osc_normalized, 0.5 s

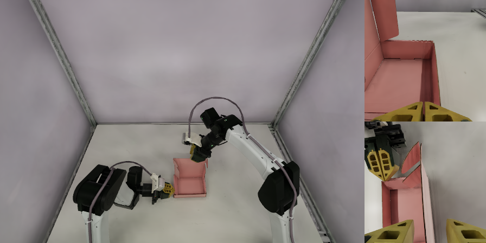R 380 -12 194, 0 57 -82, 100 -7 -5, 24. L 287 75 52, 4 -99 -17, -100 -4 1, 0. Camera -73 42 861, 70 -2 -71, -1 -100 1

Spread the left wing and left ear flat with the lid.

[-0.050, -0.119, 0.042, -0.055, 0.026, -0.529, 0.47, 0.000, 0.000, 0.000, 0.000, 0.000, 0.000, 1.00]
